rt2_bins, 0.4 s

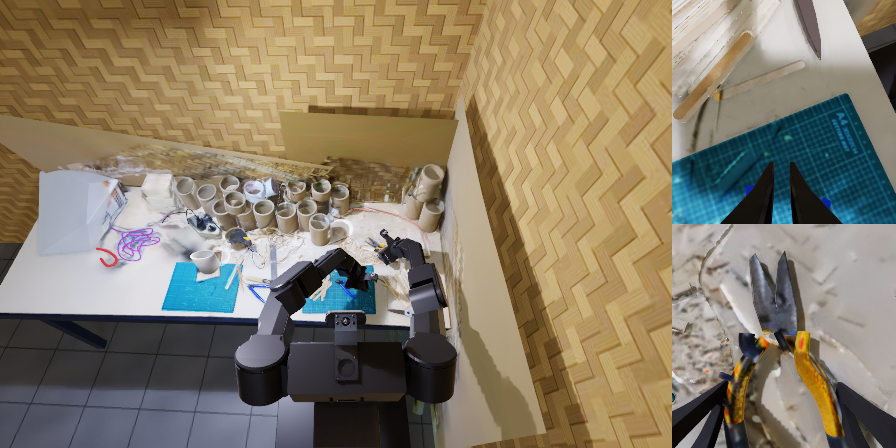R 608 -208 16, 38 33 -87, 66 -75 0, 82. L 420 -101 45, -22 -49 -84, -92 39 2, 11. Camera -193 19 1435, 56 0 -83, -1 -100 -1

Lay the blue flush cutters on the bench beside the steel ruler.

0 128 128 128 128 128 128 151 134 150 142 127 128 128 77
